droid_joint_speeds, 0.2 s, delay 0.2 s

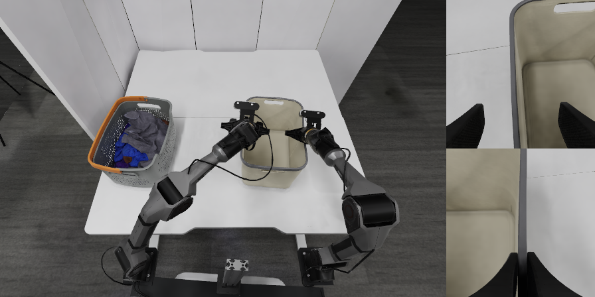R joints 6 94 -67 -27 29 34, 449 -301 203, 66 -10 -74, -15 -99 0, 6. L joints -50 127 -130 31 66 -47, 436 -64 267, 69 -12 -71, -17 -99 -1, 64. Camera -107 22 953, 54 0 -84, 0 -100 0

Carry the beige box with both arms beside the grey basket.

[0.02, 0.00, -0.01, -0.05, 0.00, 0.06, 1.00, 0.00, 0.00, 0.00, 0.00, 0.00, 0.00, 0.37]
